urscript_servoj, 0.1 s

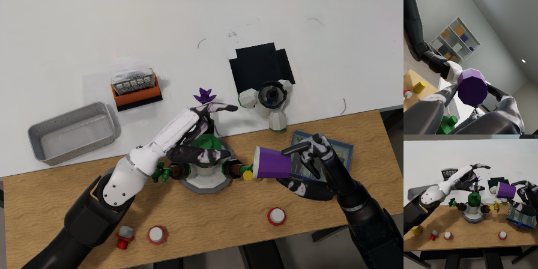R joints -15 -25 11 -23 11 -15 1, 365 -100 295, 8 98 20, 65 -20 73, 42, tips 1 89 169, 0 148 180, -12 94 122, -29 102 125, -46 105 121. L joints -48 28 -39 -2 -31 0 -4, 439 -20 288, -31 -95 -8, 80 -31 51, 65, tips -4 93 160, -3 177 160, 11 110 106, 31 106 108, 49 108 108. Camera 181 63 1005, 34 -5 -94, -15 -99 0
servoj([-0.2608, -0.4394, 0.1881, -0.4003, 0.1931, -0.2632, 0.0243]) # right
rq_move(140) # right
set_thumb([0.001, 0.089, 0.169]) # right
set_index([0.000, 0.148, 0.180]) # right
set_middle([-0.012, 0.094, 0.122]) # right
set_ring([-0.029, 0.102, 0.125]) # right
set_little([-0.046, 0.105, 0.121]) # right
servoj([-0.8342, 0.4947, -0.6805, -0.0433, -0.5496, -0.0070, -0.0736]) # left
rq_move(68) # left
set_thumb([-0.004, 0.093, 0.160]) # left
set_index([-0.003, 0.177, 0.160]) # left
set_middle([0.011, 0.110, 0.106]) # left
set_ring([0.031, 0.106, 0.108]) # left
set_little([0.049, 0.108, 0.108]) # left

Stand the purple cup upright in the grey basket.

servoj([-0.2876, -0.4257, 0.1609, -0.3472, 0.0512, -0.3581, 0.0211]) # right
rq_move(255) # right
rq_move(54) # left
